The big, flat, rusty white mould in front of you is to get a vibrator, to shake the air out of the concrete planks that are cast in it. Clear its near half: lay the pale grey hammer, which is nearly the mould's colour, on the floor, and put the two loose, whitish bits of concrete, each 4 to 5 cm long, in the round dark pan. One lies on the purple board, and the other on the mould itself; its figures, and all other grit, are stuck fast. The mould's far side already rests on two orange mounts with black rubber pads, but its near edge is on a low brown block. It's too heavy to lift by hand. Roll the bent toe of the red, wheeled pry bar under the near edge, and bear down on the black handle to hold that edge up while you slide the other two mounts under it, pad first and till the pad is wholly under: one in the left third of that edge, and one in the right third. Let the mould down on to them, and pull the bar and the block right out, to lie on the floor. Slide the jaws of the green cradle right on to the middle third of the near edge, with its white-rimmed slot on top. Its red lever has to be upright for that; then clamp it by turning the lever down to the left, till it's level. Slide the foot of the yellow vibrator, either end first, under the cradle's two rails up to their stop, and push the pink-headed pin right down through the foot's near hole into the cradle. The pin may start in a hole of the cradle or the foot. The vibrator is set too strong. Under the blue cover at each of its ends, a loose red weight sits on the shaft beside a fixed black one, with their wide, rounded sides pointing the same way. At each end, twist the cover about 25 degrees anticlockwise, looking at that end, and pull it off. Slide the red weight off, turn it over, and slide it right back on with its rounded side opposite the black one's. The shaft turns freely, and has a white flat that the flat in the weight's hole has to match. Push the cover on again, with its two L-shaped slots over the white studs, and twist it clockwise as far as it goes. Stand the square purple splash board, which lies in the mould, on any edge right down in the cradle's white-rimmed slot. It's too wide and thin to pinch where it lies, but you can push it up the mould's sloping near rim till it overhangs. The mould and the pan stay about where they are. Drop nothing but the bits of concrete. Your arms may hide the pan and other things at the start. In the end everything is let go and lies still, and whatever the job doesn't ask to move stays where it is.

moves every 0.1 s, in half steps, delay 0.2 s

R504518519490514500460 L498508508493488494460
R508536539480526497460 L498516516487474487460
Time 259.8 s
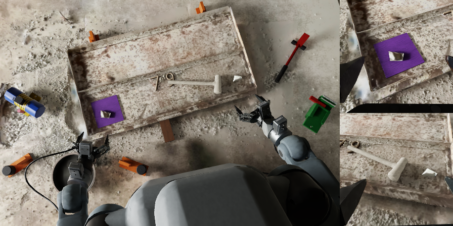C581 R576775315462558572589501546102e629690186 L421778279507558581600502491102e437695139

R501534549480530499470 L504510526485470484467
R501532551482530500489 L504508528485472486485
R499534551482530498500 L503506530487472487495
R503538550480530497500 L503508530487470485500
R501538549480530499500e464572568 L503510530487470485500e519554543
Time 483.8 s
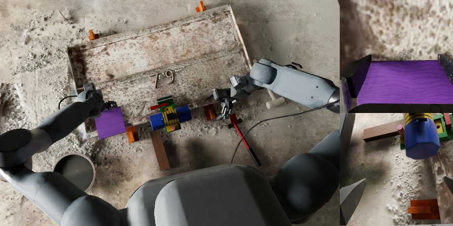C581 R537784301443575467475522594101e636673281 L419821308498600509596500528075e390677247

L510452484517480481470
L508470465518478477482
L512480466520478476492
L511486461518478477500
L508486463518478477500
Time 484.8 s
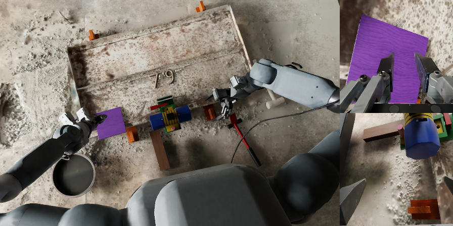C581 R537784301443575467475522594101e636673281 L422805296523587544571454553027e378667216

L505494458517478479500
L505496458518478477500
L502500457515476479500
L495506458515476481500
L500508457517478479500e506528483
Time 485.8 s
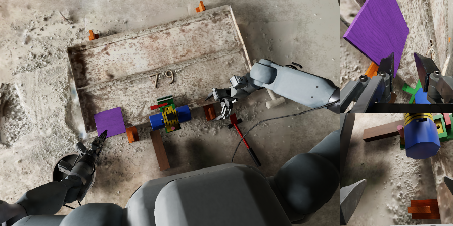C581 R537784301443575467475522594101e636673281 L426802279526553581518415549027e381675204

L500520465512484484500e523554472
L498516475511488488500e523544464
L493510486505492495500
L494508488505492497500
L496504491508492494500
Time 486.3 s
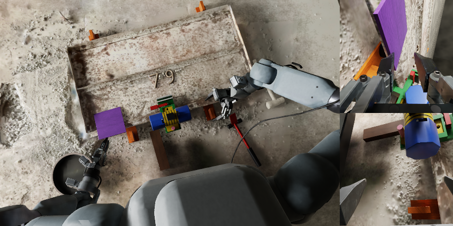C581 R537784301443575467475522594101e636673281 L426805272521541589501409542027e385688200

L504510484506492491500e518526467
L497508487506492493500e520524459
L495508485506490493500
L494506488505492495500
L497506493
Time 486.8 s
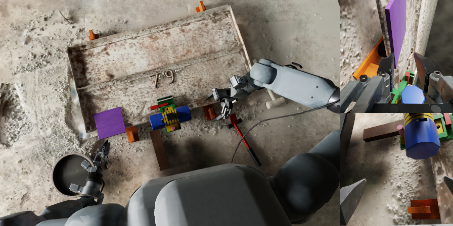C581 R537784301443575467475522594101e636673281 L426806270517533593491407535027e389693195

L496504499e505502487
Le503500486
hold
hold
hold
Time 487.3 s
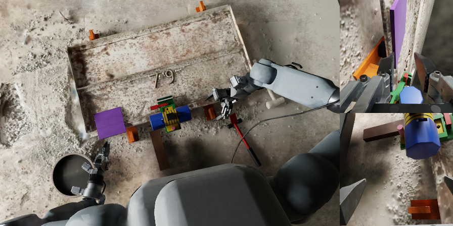C581 R537784301443575467475522594101e636673281 L426806269515532593489407534027e391695193

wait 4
L504512519
L510526537
L507516532
L502512529e515514479
L502518529498498502500e518516473
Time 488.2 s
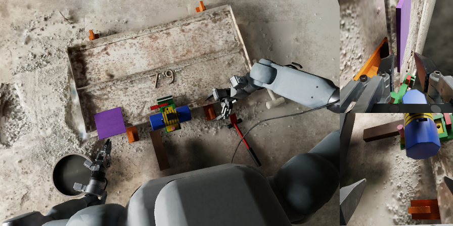C581 R537784301443575467475522594101e636673281 L428810273516532593489407534027e393698193

L498512526
L501508521
L499508520
L499504522e514512485
L499502514e514508476
